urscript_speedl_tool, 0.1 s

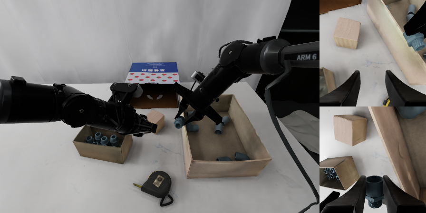R 65 341 363, -48 87 10, 78 48 -40, 23. L -52 339 325, 46 75 48, 85 -22 -48, 34. Camera 482, -1 63 77, 100 1 0

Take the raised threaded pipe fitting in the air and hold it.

speedl(in_tool([-0.074, -0.003, 0.062, 0.11, -0.03, 1.10]), a=5) # right
rq_move(255) # right
speedl(in_tool([-0.023, 0.068, -0.001, -0.21, 0.46, 0.17]), a=5) # left
rq_move(167) # left
